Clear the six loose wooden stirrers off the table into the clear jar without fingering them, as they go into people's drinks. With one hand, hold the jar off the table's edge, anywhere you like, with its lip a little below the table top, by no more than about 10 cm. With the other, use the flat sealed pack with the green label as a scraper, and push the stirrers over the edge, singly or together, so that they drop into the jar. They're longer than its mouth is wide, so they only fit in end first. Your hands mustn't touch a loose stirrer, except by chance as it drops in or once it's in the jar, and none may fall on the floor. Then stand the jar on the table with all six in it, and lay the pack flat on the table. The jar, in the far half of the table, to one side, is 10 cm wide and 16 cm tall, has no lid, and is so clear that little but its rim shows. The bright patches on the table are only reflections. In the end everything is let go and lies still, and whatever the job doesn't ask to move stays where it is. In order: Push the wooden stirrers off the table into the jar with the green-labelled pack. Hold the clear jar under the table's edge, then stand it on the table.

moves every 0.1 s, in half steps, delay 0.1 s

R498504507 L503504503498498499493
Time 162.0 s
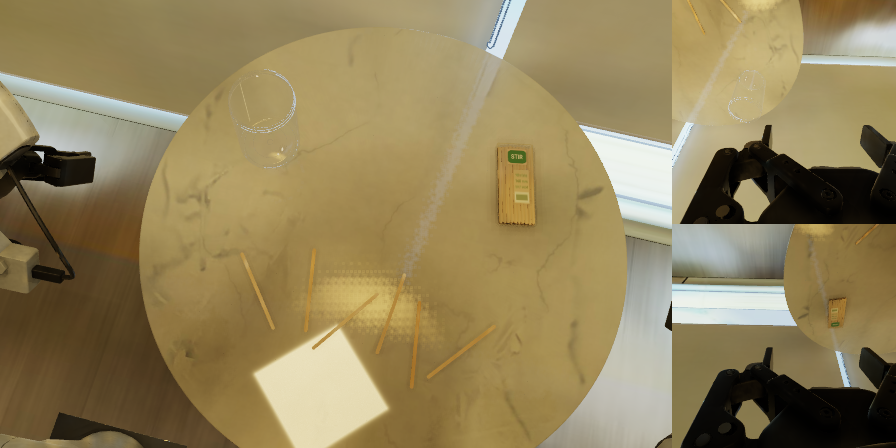C572 R600680284511588546402500522087e550635143 L422678328510588546402500521088e402635180

R495510514498498500500 L506510509495494497493
R489522532496496501500 L517522518488486495487
R486532549494494501500 L526532528482478492492
R478548576490492501500 L540544545473468490487
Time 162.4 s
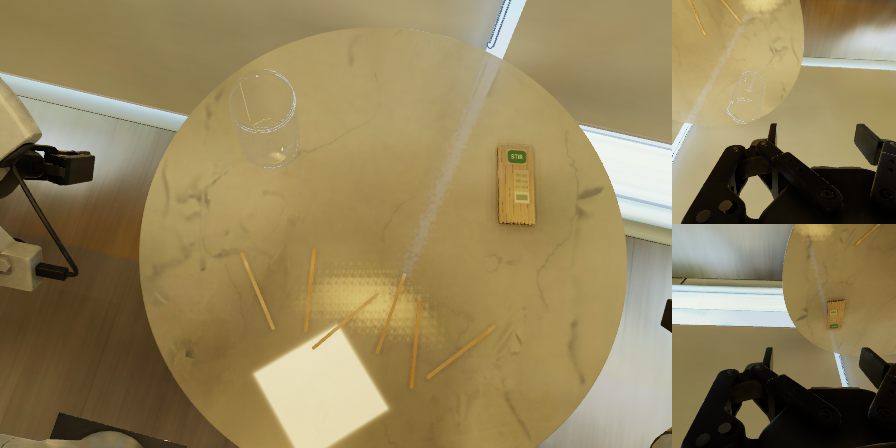C572 R599682285510589545402500520087e552633144 L422680328510589544402502518075e402633181

R475560595486492502500 L549550562468462488493
R468572616482490503500 L557560578461454485487
R467578630481490505500 L562568589456448482492
R467586638481488505500 L564574597452446481492
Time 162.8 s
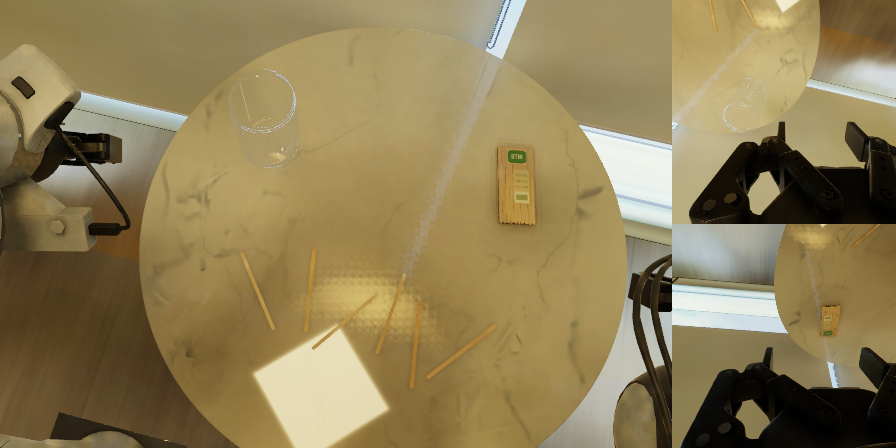C572 R595691296507591540401502515087e557623155 L429688333509594532400509500060e406623193

R468592642483490504500 L567576602450444482500
R467600638484492504500 L568578604450444482500
R468604632488492503500 L569578602448444480500
R468612624493494504500 L570576598448444480500
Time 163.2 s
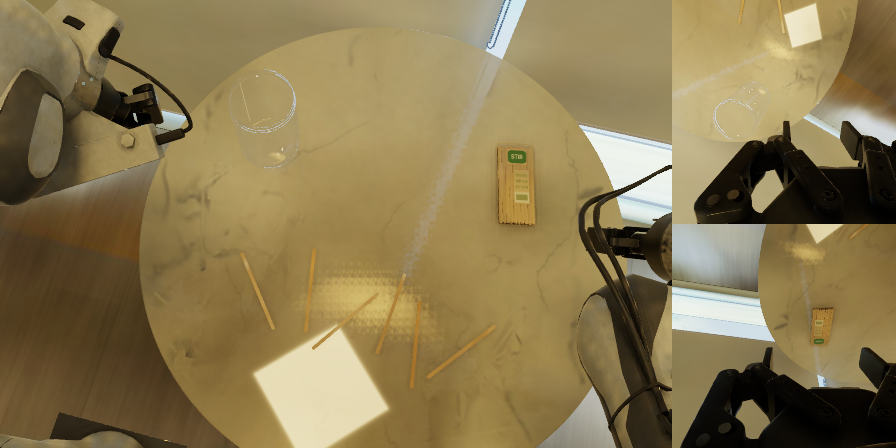C572 R589705312504594533400501508087e564610179 L438700343512598513405515471054e412610219

R468616616497496503500 L572574595448444480500
R470622609500496502500 L572574595448444480500
R469626605 L574574595448444480500
R468630601504498501500 L570568589452446481500
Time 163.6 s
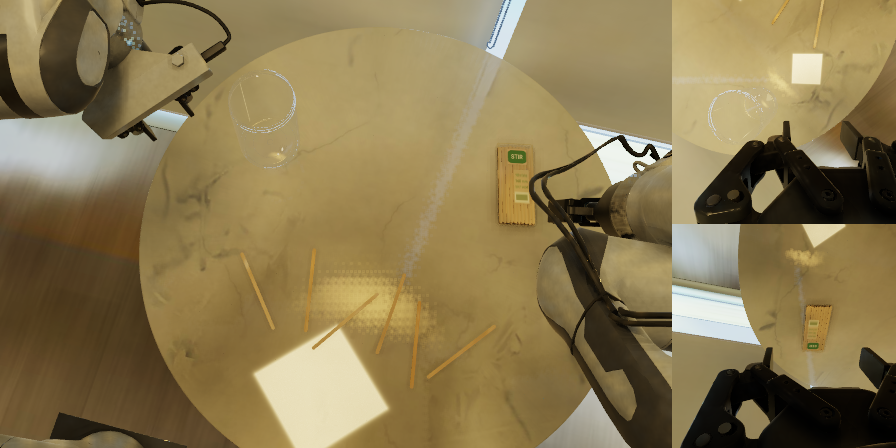C572 R584722326502595530400501504087e567607204 L447712354521598494419514443054e417607246

R468630601 L567564586454450483500
R469624597505500503500 L559552576461458485500
R472618594 L550540568465464486500
R476600585505500503500 L539526554475474490500
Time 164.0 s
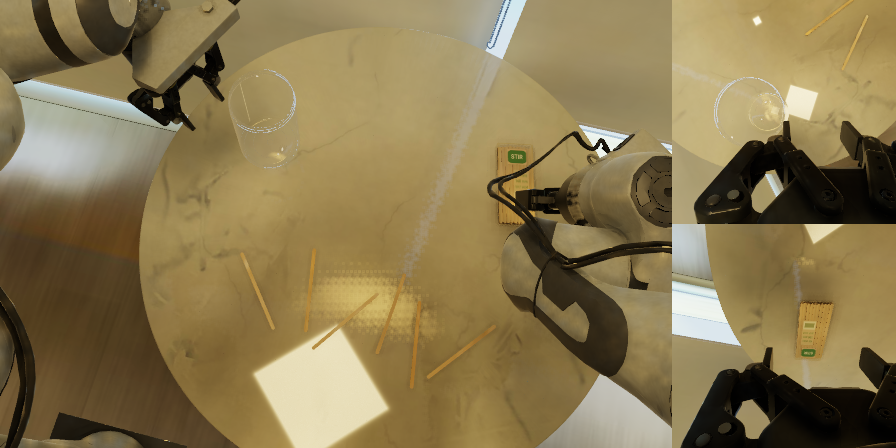C572 R579741337502595531400501502087e569611226 L455723364531593480436505424054e420612267

R481584577 L529514542481480490500
R485558562 L520500530488486493500
R490538550 L516492521492492494500
R493518537 L512486514495494495500
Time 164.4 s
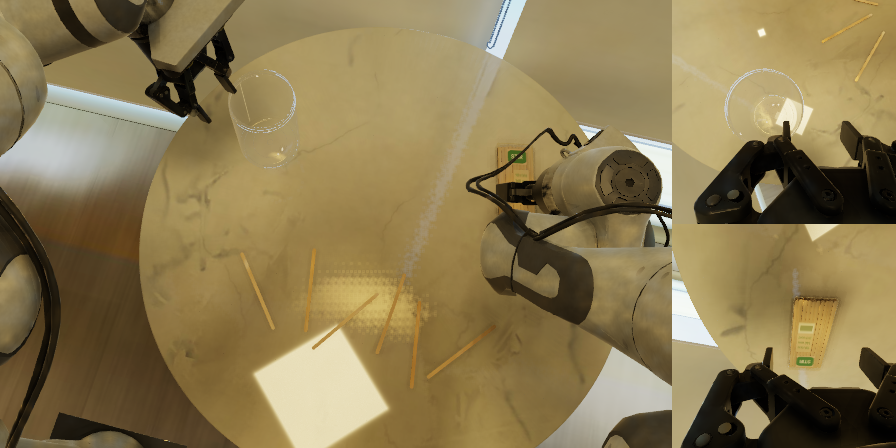C572 R577754345501595532400501501087e569617242 L458727369536590476443501418054e421616277

R496504526 L511486510495496497500
R497496519 L510486508
R498494515 L508488508
R497494513 L508492508
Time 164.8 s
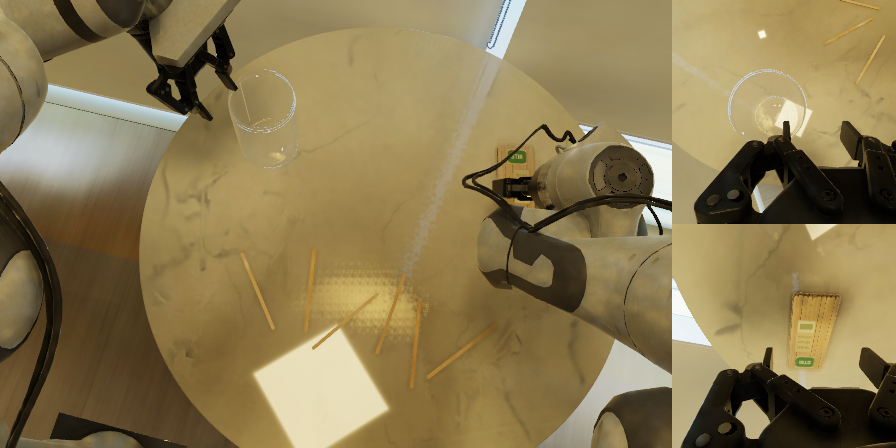C572 R576756347501595532400501501087e569619245 L459726369536590475444500417054e421616277

R497494513 L506496507
R497496511 L503500503
R498498509
R497500505
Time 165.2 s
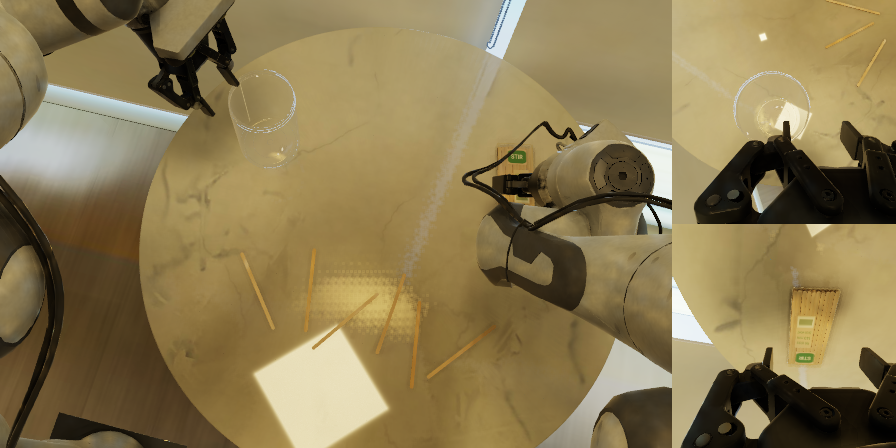C572 R576755348501594533400500502087e569619245 L460725370538589474445499417054e421617278

hold
hold
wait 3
R501508504502498500500 L503506495
R500518508504498499500 L505514495
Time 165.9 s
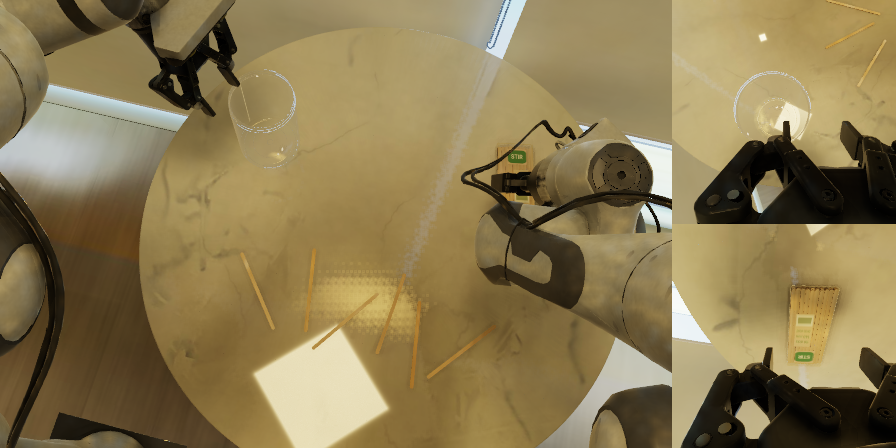C572 R576756349501594533400500502087e569619246 L460726370538589474444499417054e421617279

R499542519508498498500 L512532489502500500494
R499562529510498499500 L518550483502500500494
R498578532510498499500 L522562480502500500488
R500584531508498500500 L522568480502500501493
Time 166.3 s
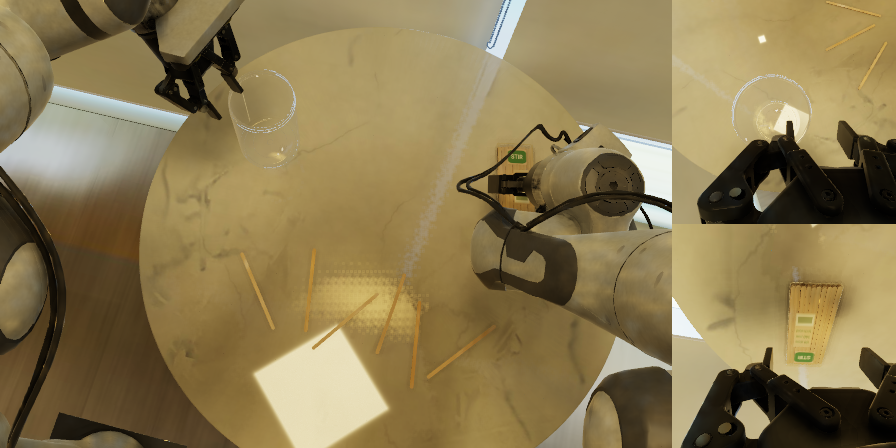C572 R575760351501593537400500502087e570622250 L462728369538588473445499417047e422617279

R502578524 L520564482504500501491
R505568519 L519558485
R505548513 L514546488506502500500
R507532511 L510536491506502500500
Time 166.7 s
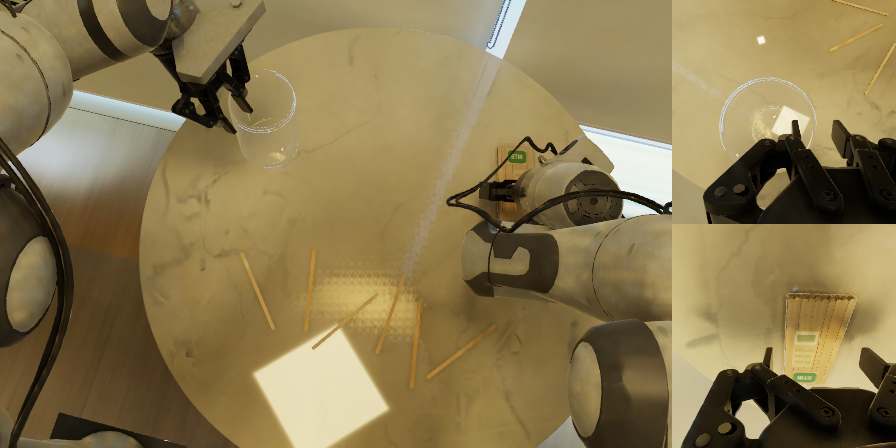C572 R575772354501592540400500502087e570630259 L465736367538588472445498416037e423619281

R506516507 L505526495506502500500
R505504505 L501518496506504500500
R505498503 L500514498506504500500
R505496503 L500512498508504500500
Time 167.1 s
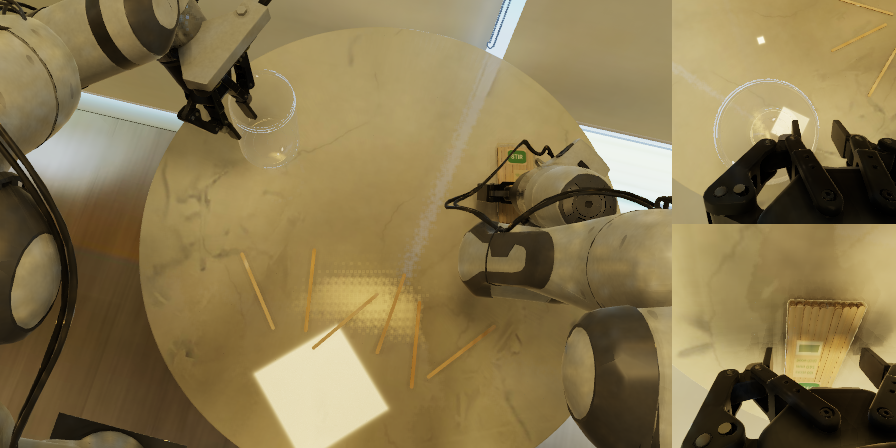C572 R575775355501592540400500502087e571632262 L466739366538588472446497416037e423619282

R504498501 L500512498508504500500
R504498499 L500512498508504500500
R504498499 L500510494506504500500
R504498499 L499504494
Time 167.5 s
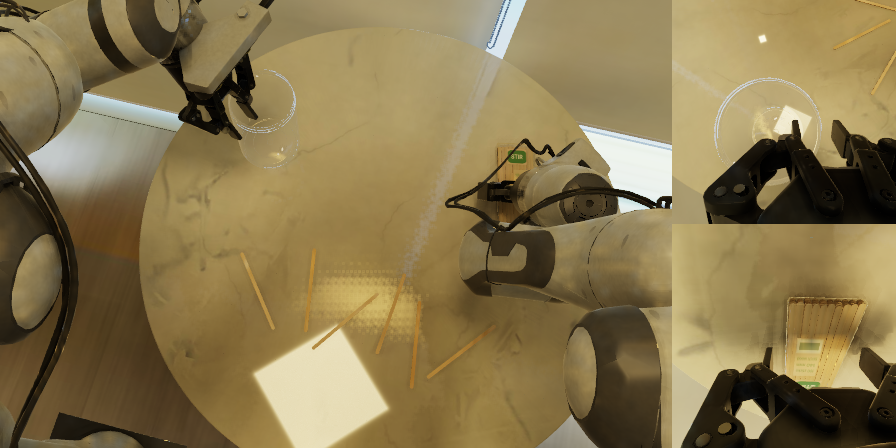C572 R575775355501592540400500503087e571632262 L466740366538589474445499417037e424619282

L497498497
L495494497
L496492499
L497492497
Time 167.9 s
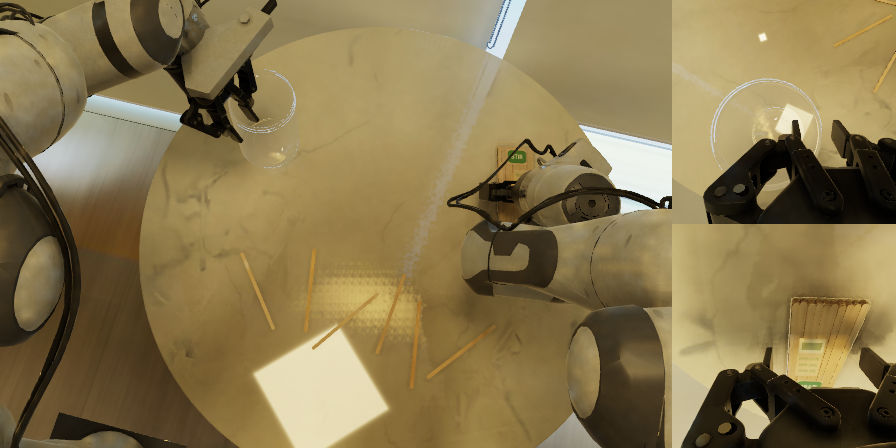C572 R576775355501592540400500502087e571632261 L466741366538589475444500417037e424619282

L499494496
hold
hold
hold
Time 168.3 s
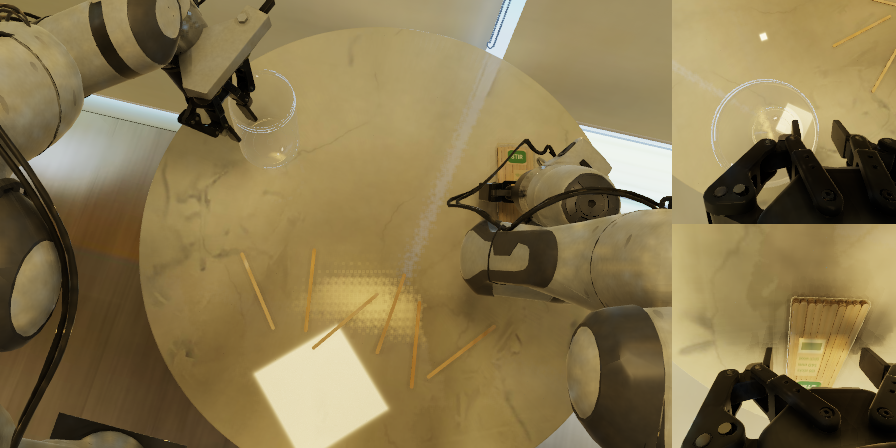C572 R575775355501592540400500501087e571632261 L466740366538589475444501417037e424619281

hold
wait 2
R500498498500500500460 L500502502498498500463
R500498498500500500460 L500502502498498500463
R500500498500500500460 L500502502498498500465
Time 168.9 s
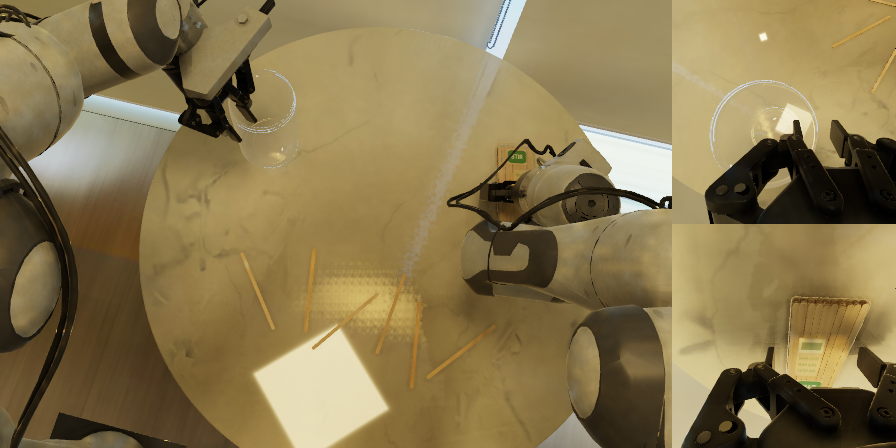C572 R575775355501592540400500501079e571632261 L466740365538589475444500417030e424618281

R500498498500500500460 L500502502498500500476
R500498498500500500460 L500502502498500500485
R500500498500500500460 L500502502498500500495
R500500498500500500460 L500502502498500500495
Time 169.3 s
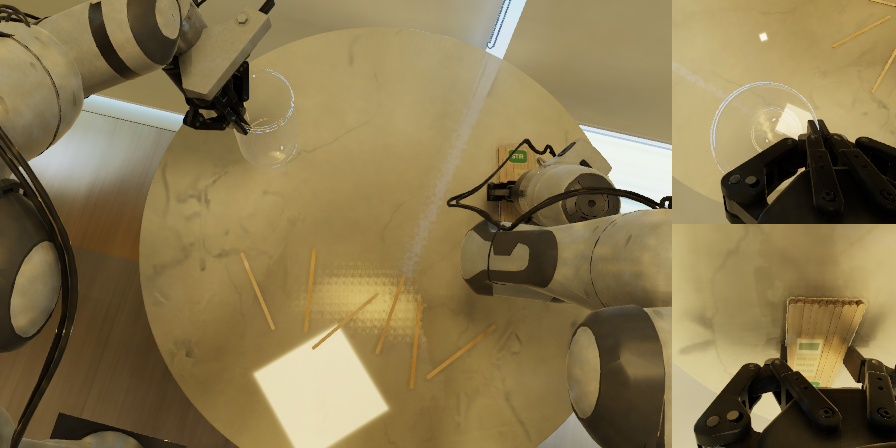C572 R575775355501592540400500501060e571632261 L466740365538589475444500417005e424618281

R500500498500500500460 L500502502498500500495
hold
hold
hold
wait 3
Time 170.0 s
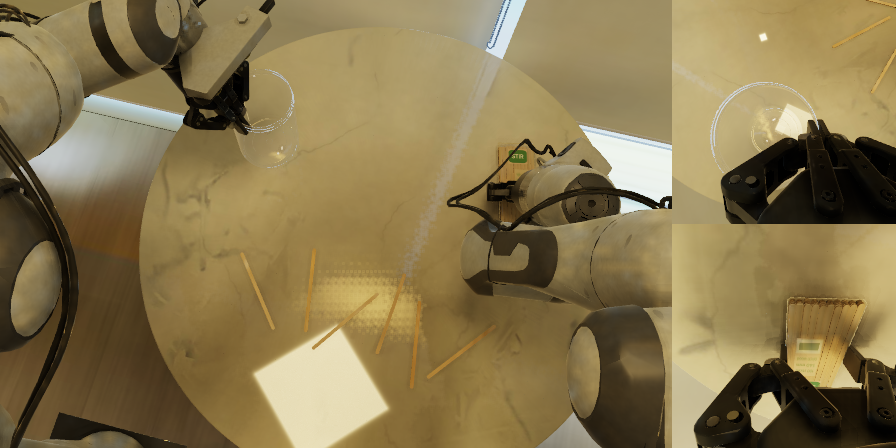C572 R575775355501592540400500501060e571632261 L466740365538589475444500417005e424619281

hold
hold
hold
hold
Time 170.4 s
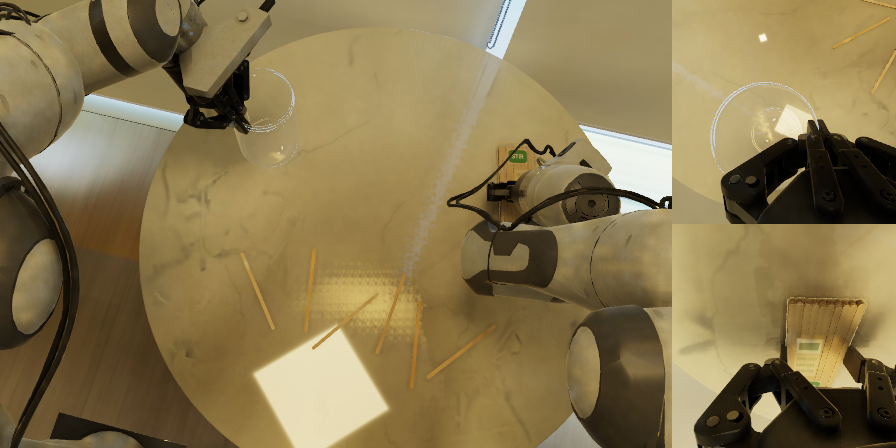C572 R575775355501592540400500501060e571632261 L466740366538589474444500417005e424619281

hold
R500496498 L498496500
R500492498 L498490500
R500482498496500499490 L498474499
R500472498492500500490 L495458497
R498458492485498500490 L477444489
R498446486479496499490 L458432480
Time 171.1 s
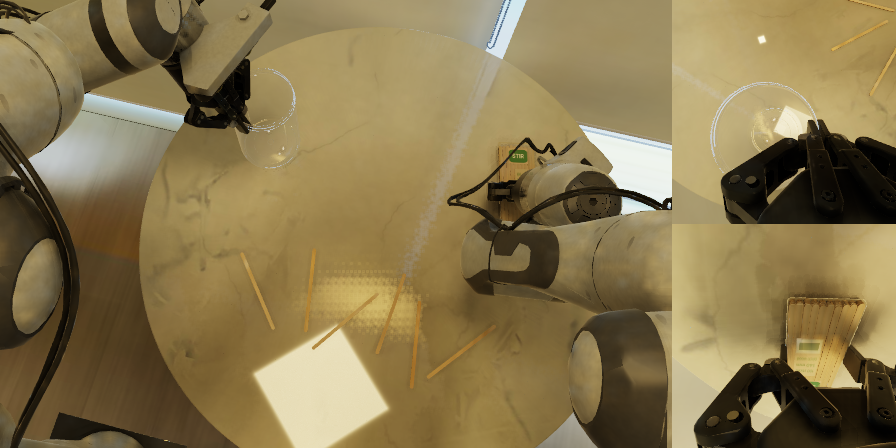C572 R575773354500592539400500501060e571631260 L466739365538588473444499417005e424619281

R497436474473492499490 L420432461
R499430465468488498490 L392434441
R499430447464480495490 L359450416
R501432432461472491490 L337464397506502500495
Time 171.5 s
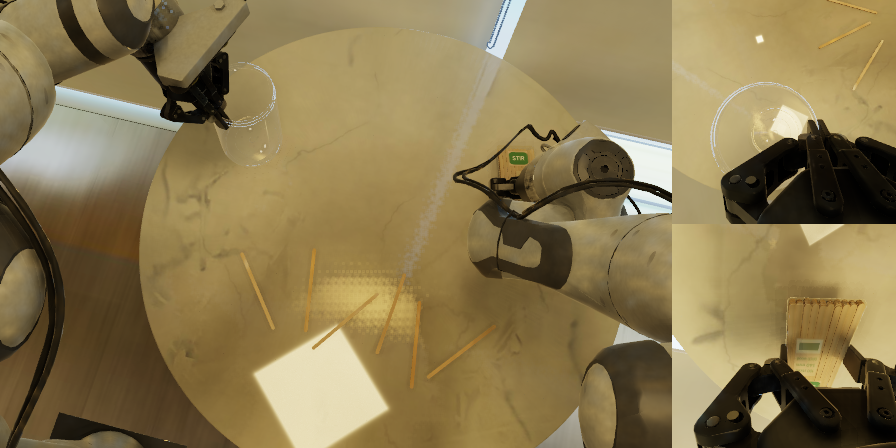C572 R574765350499596527400500497060e570624253 L457732363538588473445497416005e421616276

R502442413460464488490 L326474383506504499495
R503450400461456483490 L324480378508506498495
R505464381462450479490 L328480377508506498495
R503472367463444476490 L334482377508506498495
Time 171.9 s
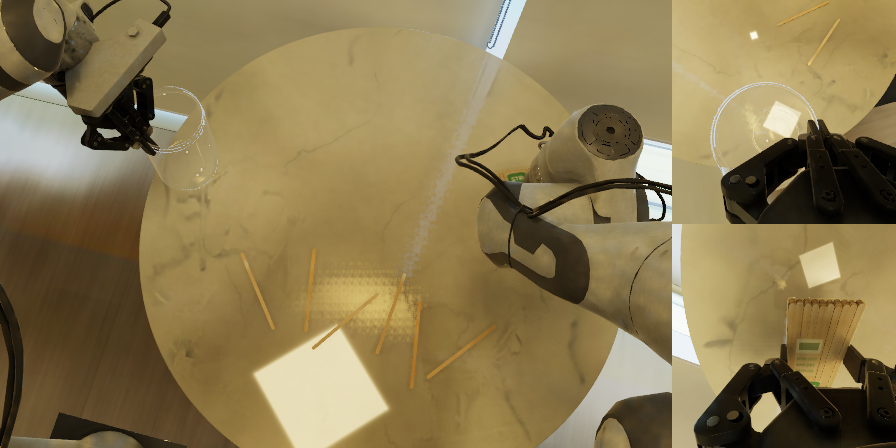C572 R574757338502600508402504478060e569618243 L431731351537588472446497416005e415611266

R503478357463440474490 L341484380508506498495
R502476353464438474490 L349488384508506498495
R504474353464436474490 L370508397508506498495
R504472353464436474490 L390526410508508498495
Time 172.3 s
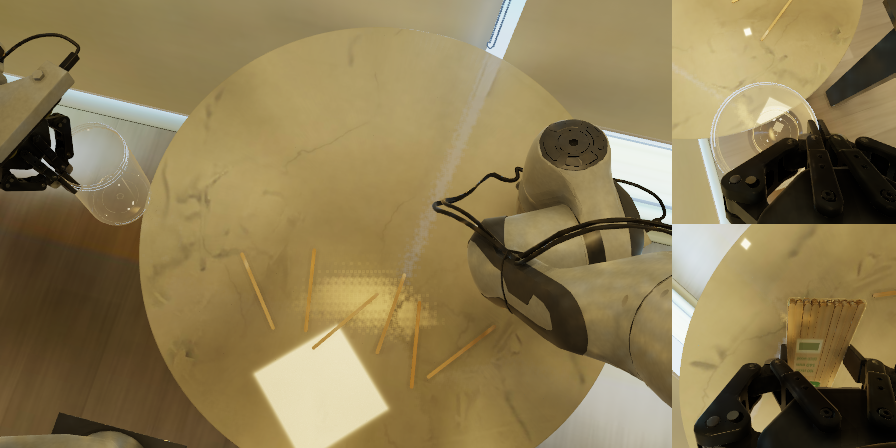C572 R574755317516598491415509449060e567613234 L405731336537589473446497416005e410609257

R504472354464436474490 L426562430508508498495
R503470357466436473490 L452590450508508498495
R504476369469442477490 L480624470506506500495
R502482380474446478490 L496648483506506500495
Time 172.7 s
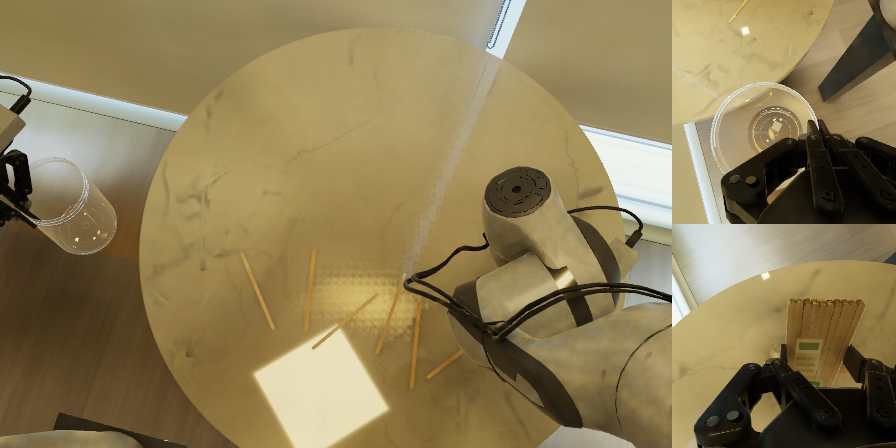C572 R575753296533592481437507423060e565610224 L392739327538589473445498416005e408609257

R504496404479458483490 L507660494506506499495
R505506422484466486490 L512664499505504497495
R508518450489478490490 L517654504506504499495
R509524471492488494490 L522644505506504499495
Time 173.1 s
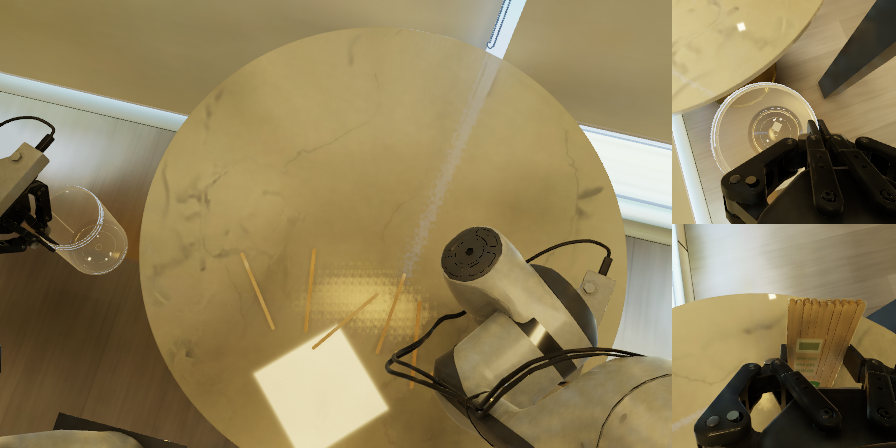C572 R575755280546587480456502410060e563608217 L392761324537589472444498417005e406614271

R512526489497494495490 L525620508506504499495
R510528499 L528600512506504499495
R510528506501502498490 L525572516508502498495
R512526507501504498490 L525550516508502498495
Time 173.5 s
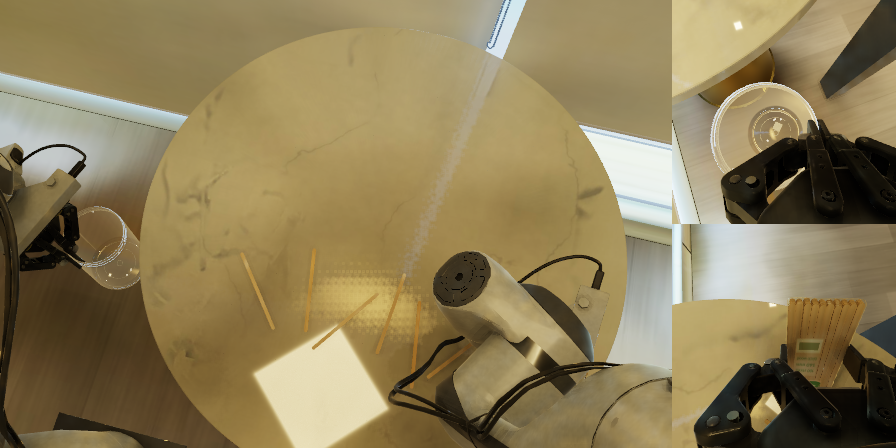C572 R577757275550584479461500408060e563608217 L396780323537588471444496417005e406622286

R511520510 L519530516508502498495
R509516512 L514516515510502499495
R505516513 L510506514510502499495
R503516512 L507500511510502499495
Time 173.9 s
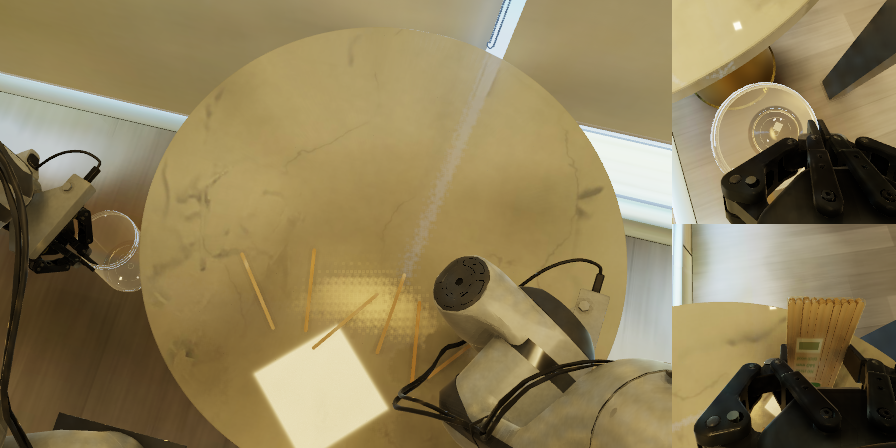C572 R579759274551584479462500408060e563609219 L398785324537588471444496418005e406626291

R501514512 L504498509508502498495
R499514513 L504496507508502498495
R499514513 L504496507508502498495
R499514513 L504496507508502498495
R499514513 L503496505508500500495
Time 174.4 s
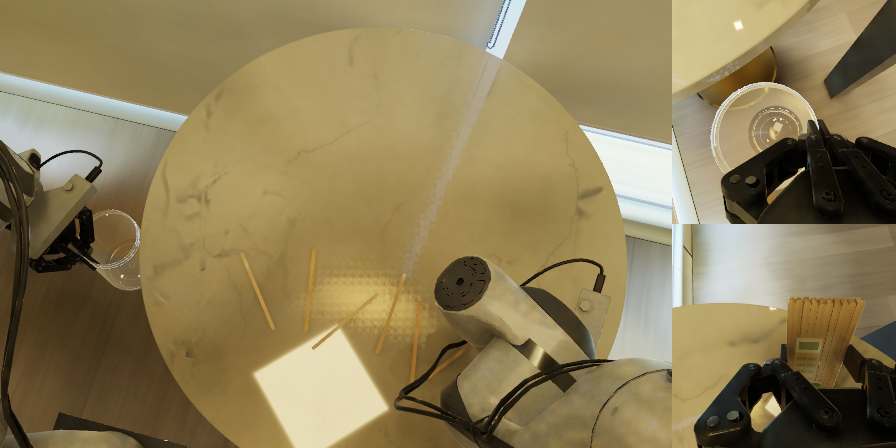C572 R579759274551583479461501408060e563609220 L399786325537588472443497418005e406626291

R497514511 L503496503
R496510509 L502496500
R496506507 L502494493
R497502505 L502494493
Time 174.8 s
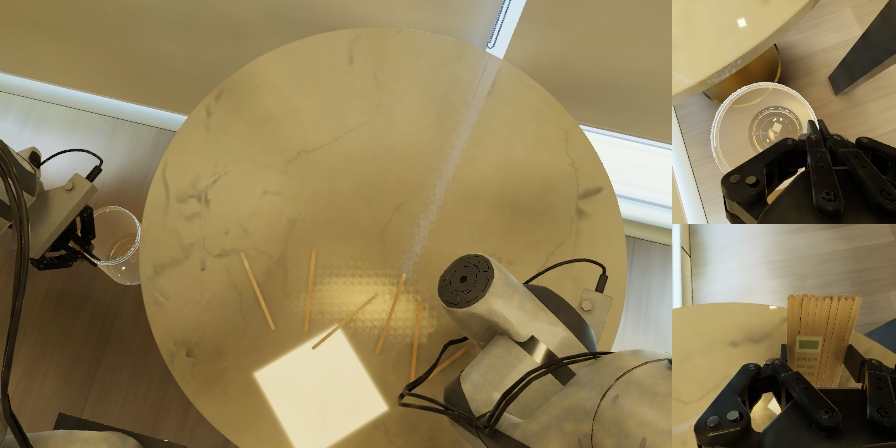C572 R579761275550584479459502409060e564609222 L399786326537589474443500418005e406626291

L500492494
R500496500 L501492498
R500496498 L500492500
R500494498 L500494500
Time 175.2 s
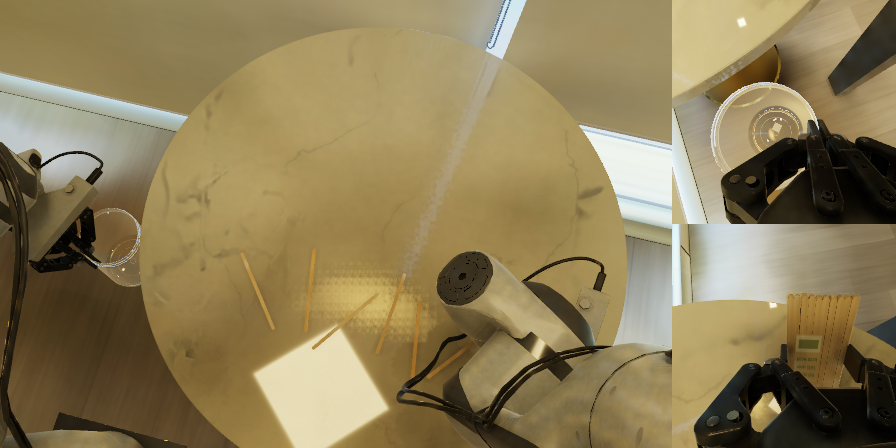C572 R579761276550584479459502409060e564609223 L399786326537589474443500418005e406626291

R500494498
R500494498
R500494498
R500494498
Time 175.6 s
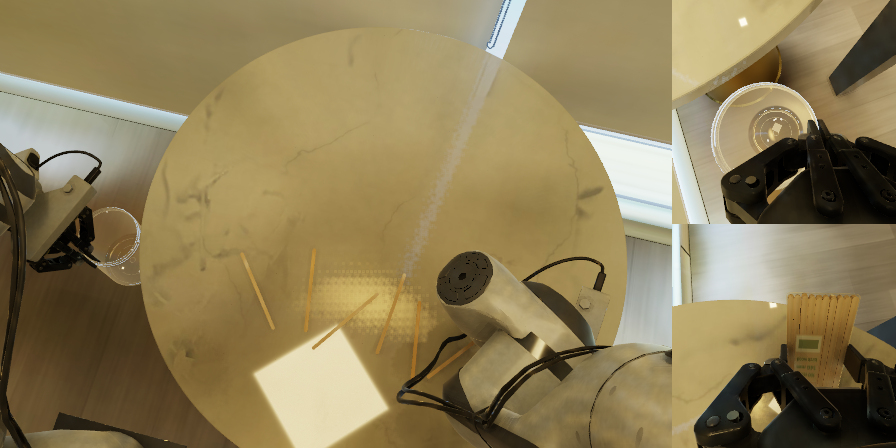C572 R579761276550584479459502409060e564609223 L399785325537589475443500418005e406625290

R500494498
R500494498
R501496498
R501496498
R501496498
R501496498
R501502496
R503508495
R495520497501500498490
R489534499
R468538504
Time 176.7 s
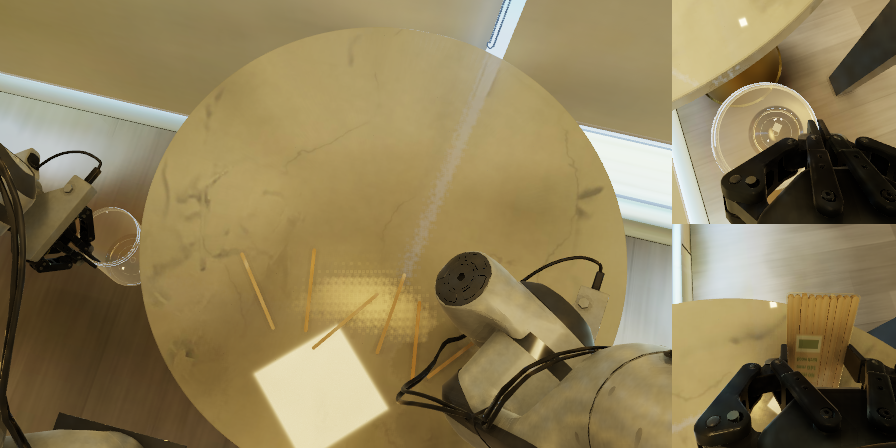C572 R579761276550584480460501408060e563610223 L399785325537589475443500418005e406625290

R449544511501500498490
R431542520
R421540530499502496490
R418536535
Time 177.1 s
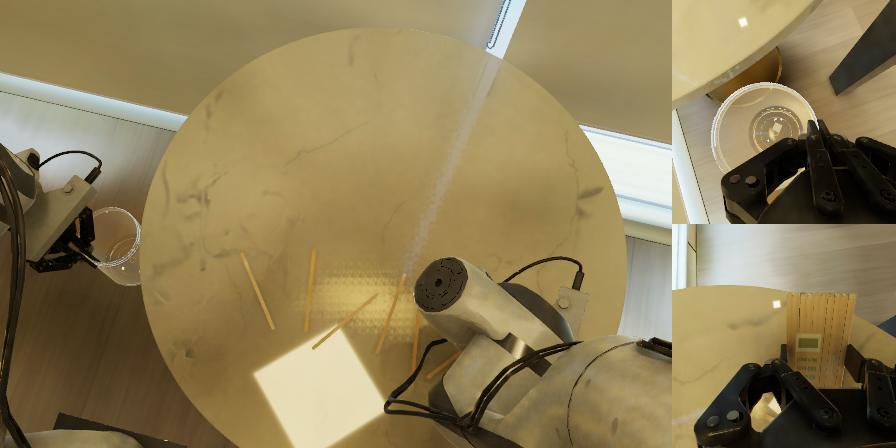C572 R573763278552584482463503407060e562611226 L399785325537589475443500418005e406625290

R416532536497506497490
R416530536497506497490
R418528535497506497490
R418528535497506495490
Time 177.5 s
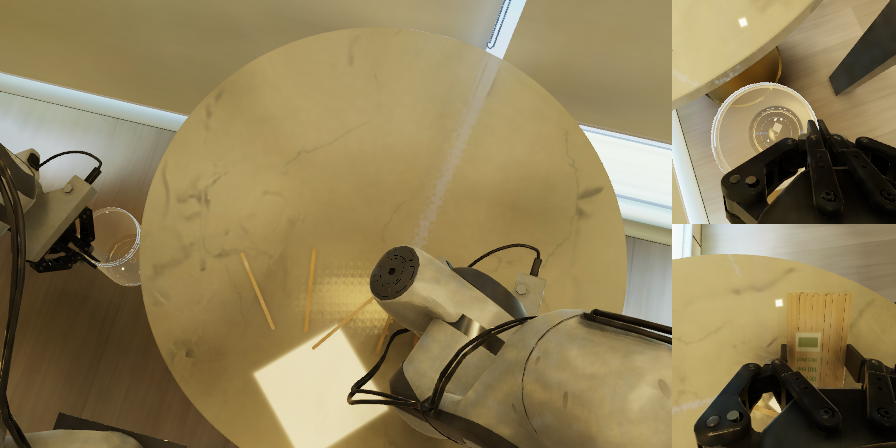C572 R562765283553583483465503407060e558613233 L399785325537589475443500418005e406625290

R420528535497508495490
R418528535497508495490
R418528535499508494490
R418528535499508494490
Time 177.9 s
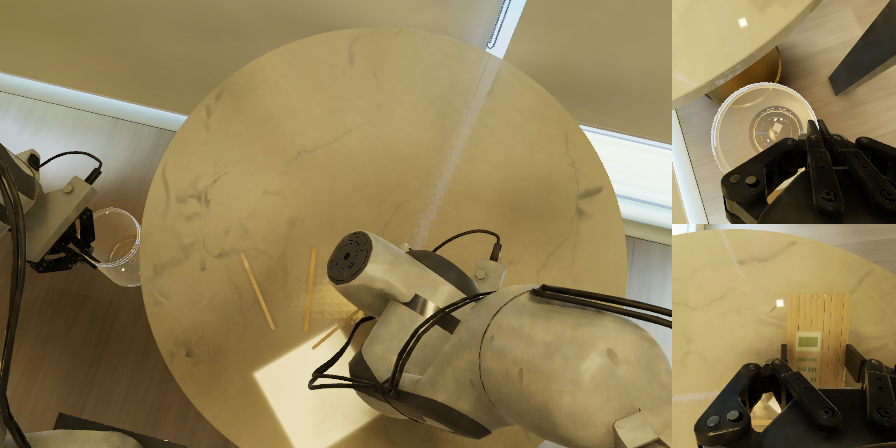C572 R550766287555582482466503406060e554616239 L399785325537589474443500418005e406625290

R418528533499508496490
R418528533497508497490
R420528533497508495490
R420528533497508495490
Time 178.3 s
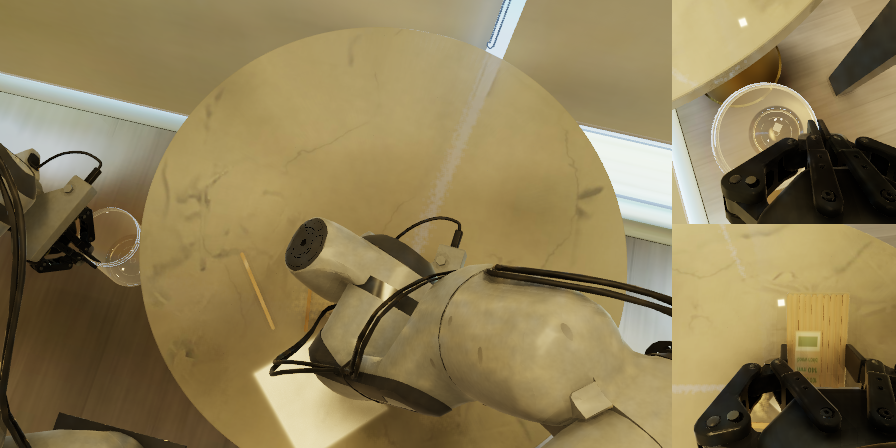C572 R539767292556581483466503406060e549621244 L399785325537589475443500418005e406625290

R418528533499508494490
R416530534499508494490
R418530533499508494490
R418530533497508495490
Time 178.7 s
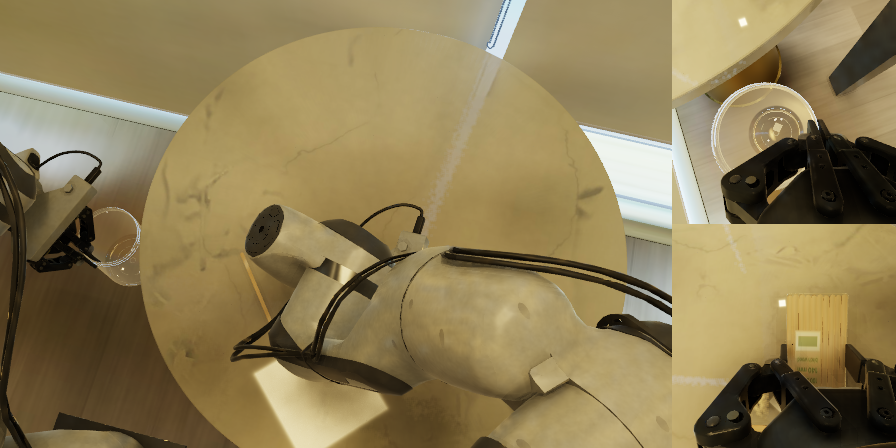C572 R528767297558580483467504406060e545625249 L399785326537589475443500418005e406625290

R418530533497508495490
R421530537497502495490
R422532541499498494490
R428532549499480496490
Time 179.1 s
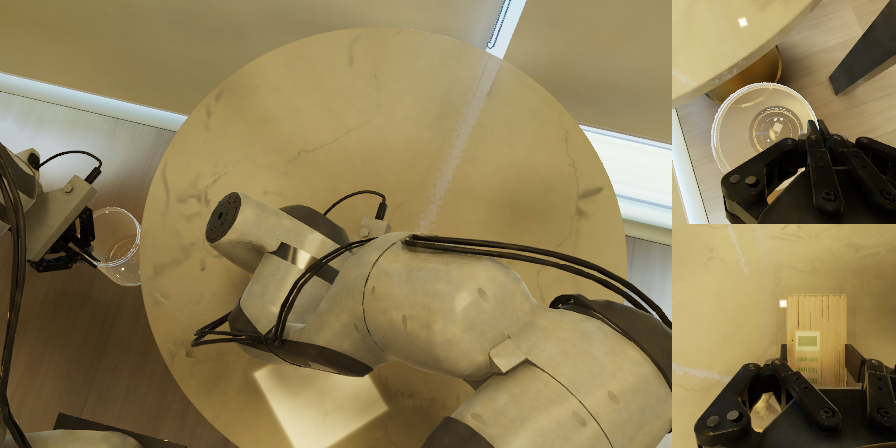C572 R517768302560578483469503405060e539631254 L399785326537589475443500418005e406625290

R434532558499462494490
R443530566499444494490
R445528568499436494490
R440528565499430494490
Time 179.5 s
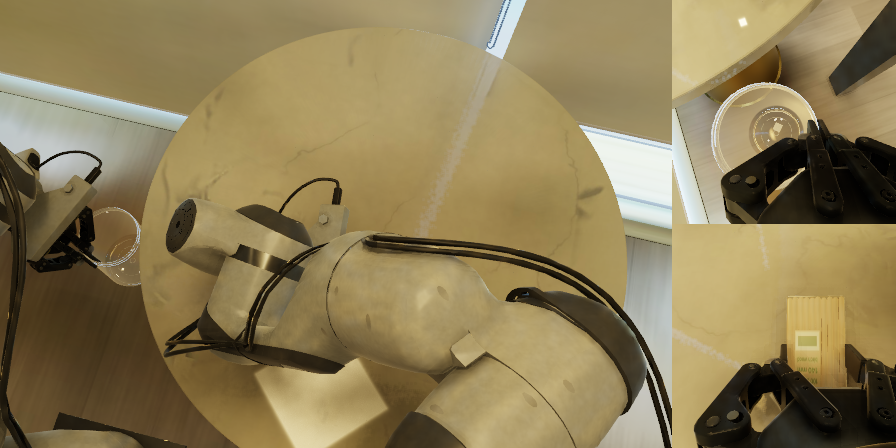C572 R507769309563577496488504401060e534636256 L399785326537589475443500418005e406625290

R435530562499428496490
R428530556500426498490
R424532550500426498490
R422532541498426499490
